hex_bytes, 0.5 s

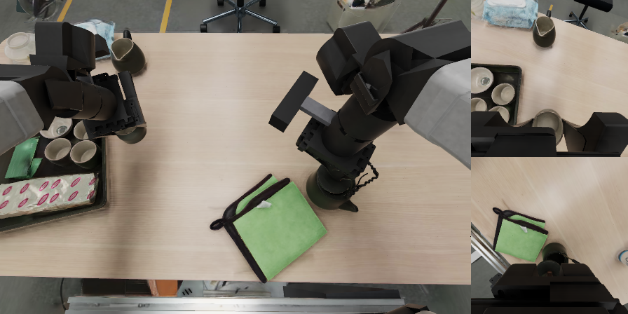R 177 411 164, -8 99 8, 56 -2 83, 9. L -231 454 288, -4 84 54, 96 -11 24, 57. Camera 548, -1 90 43, 100 1 0

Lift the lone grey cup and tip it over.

8CA587ACF8627FB3E0FFF72BA506434804304BA5D8
